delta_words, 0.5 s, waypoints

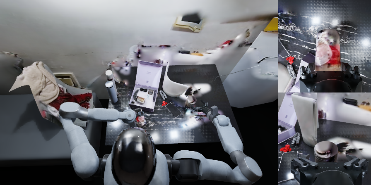R 454 1190 623, -33 51 80, 93 0 38, 102. L -21 1199 517, 25 88 41, -94 32 -13, 72. Camera 1309, -1 85 52, 100 2 0

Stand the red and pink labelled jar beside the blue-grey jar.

R right 0 L left 170 up 23 away 78 tipaway 31 tipleft 14 close 41
